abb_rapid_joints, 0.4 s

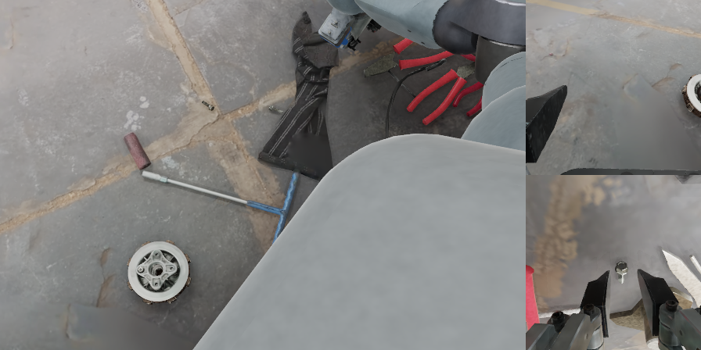R joints -42 43 -10 41 -51 0 -50, 350 -675 27, 0 -40 -92, 100 0 0, 24. L joints 115 -74 -29 -123 -10 14 -1, 295 202 237, 80 -14 -58, -16 -99 1, 101. Camera 88 28 1203, 19 -25 -95, -80 -61 0
T_ROB_R: MoveAbsJ [-42.1,43.4,-9.8,41.3,-50.6,-0.2,-49.5], vmax, fine, tool0;
T_ROB_R: g_MoveTo 24.2;
T_ROB_L: MoveAbsJ [115.3,-73.8,-29.0,-123.3,-9.9,14.5,-0.7], vmax, fine, tool0;
T_ROB_L: g_MoveTo 101.4;

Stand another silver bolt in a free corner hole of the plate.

T_ROB_R: MoveAbsJ [-40.7,45.1,-10.3,37.3,-51.3,0.8,-47.7], vmax, fine, tool0;
T_ROB_R: g_MoveTo 24.4;
